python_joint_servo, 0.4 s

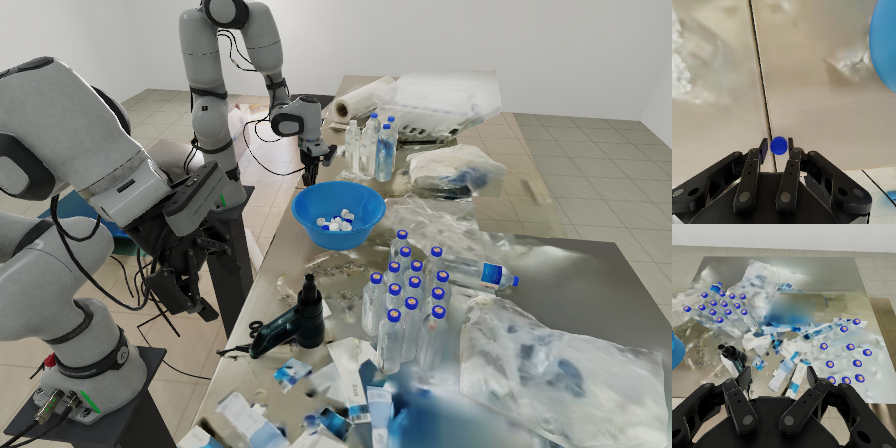R joints -6 -63 -6 -159 -1 124 -10, 349 -449 397, 48 -1 -88, -1 -100 1, 90. L joints 15 2 4 -169 3 169 24, 305 488 15, -1 0 -100, -14 -99 0, 37. Camera 552 -826 816, -9 80 -59, 99 11 0
right.servo_j([-0.111, -1.105, -0.104, -2.782, -0.019, 2.166, -0.168])
right.gripper.move(0.090)
left.servo_j([0.270, 0.028, 0.065, -2.944, 0.059, 2.951, 0.419])
left.gripper.move(0.037)

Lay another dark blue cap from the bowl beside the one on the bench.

left.servo_j([0.272, -0.267, 0.066, -2.968, 0.065, 2.690, 0.384])
left.gripper.move(0.038)
